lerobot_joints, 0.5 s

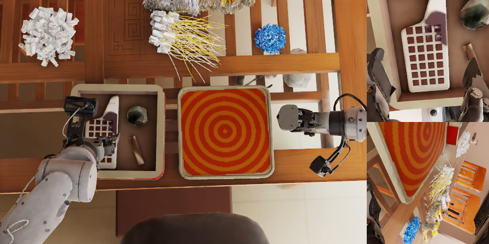R joints -50 -35 39 -64 -141 17 -70, 411 -241 78, 10 90 -42, 4 42 91, 118. L joints 78 -52 -61 -122 60 35 -71, 387 202 92, 50 -6 -86, -11 -99 1, 88. Camera 188 2 1223, 20 0 -98, -2 -100 0
{"right_j1.pos": -49.8, "right_j2.pos": -35.3, "right_j3.pos": 39.2, "right_j4.pos": -64.1, "right_j5.pos": -140.6, "right_j6.pos": 17.1, "right_j7.pos": -69.7, "right_grip.pos": 98, "left_j1.pos": 77.6, "left_j2.pos": -51.8, "left_j3.pos": -60.6, "left_j4.pos": -121.8, "left_j5.pos": 59.8, "left_j6.pos": 34.8, "left_j7.pos": -71.3, "left_grip.pos": 73}

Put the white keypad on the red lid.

{"right_j1.pos": -59.6, "right_j2.pos": -16.1, "right_j3.pos": 44.0, "right_j4.pos": -82.5, "right_j5.pos": -122.6, "right_j6.pos": -1.6, "right_j7.pos": -56.6, "right_grip.pos": 98, "left_j1.pos": 66.6, "left_j2.pos": -54.9, "left_j3.pos": -54.3, "left_j4.pos": -110.9, "left_j5.pos": 58.1, "left_j6.pos": 38.8, "left_j7.pos": -80.3, "left_grip.pos": 71}
